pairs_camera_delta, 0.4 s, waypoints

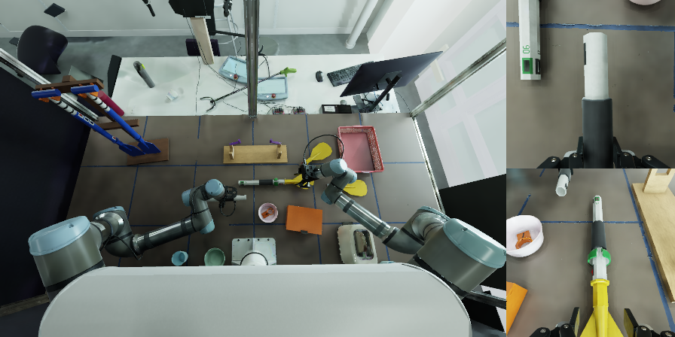R 271 70 1229, -54 27 80, -1 -95 32, 58. L -182 185 1209, 1 32 95, 3 95 -32, 37. Camera 1276, -1 -32 -95

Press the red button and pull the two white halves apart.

R: position x=-1 y=+0 z=+0 rotation rx=-0.1 ry=+0.0 rz=+0.0 grip=+1 | L: position x=+17 y=+24 z=+42 rotation rx=+0.0 ry=+0.6 rz=+1.9 grip=-37
